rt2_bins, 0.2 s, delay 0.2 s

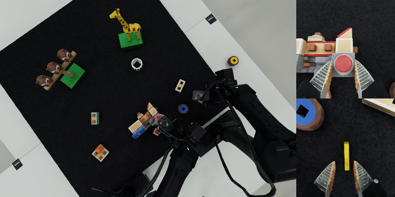R 178 -301 43, 13 24 -96, 79 -61 -5, 29. L 216 -63 108, 70 9 -71, 11 -99 -2, 30. Camera 294 -49 833, 5 -3 -100, -57 -82 0

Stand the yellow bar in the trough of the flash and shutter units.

0 128 128 128 128 128 128 176 128 128 128 128 128 128 227
